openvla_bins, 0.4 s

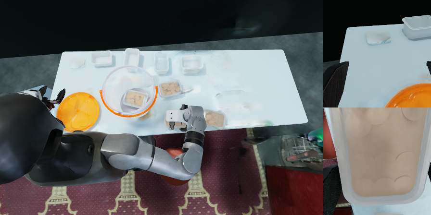R 93 58 739, -16 18 97, 4 -98 19, 81. L -477 -83 701, 16 -83 53, 99 15 -7, 82. Camera 764, 0 -27 -96

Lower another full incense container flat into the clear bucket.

128 129 130 121 127 128 94 128 128 128 128 128 128 255
